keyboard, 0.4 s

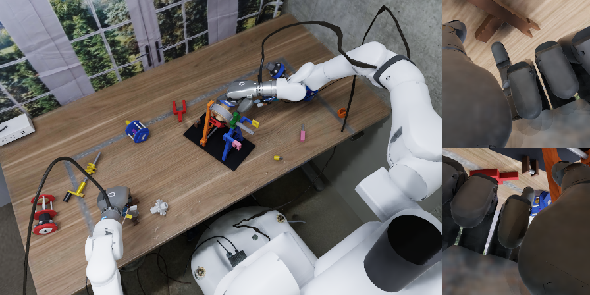R 13 999 722, -47 86 -20, 73 26 -63, 27, tips -58 -136 235, -56 -171 236, -24 -130 145, -1 -129 144, 15 -131 138. L -302 1047 367, 1 100 4, -54 -2 84, 33, tips -57 147 222, -57 189 221, -26 152 124, -7 162 127, 13 158 114. Camera 1093, 0 87 50, 100 0 0

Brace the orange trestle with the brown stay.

R> z2 L> a3 f13 w23 k2 q3 j1 z2
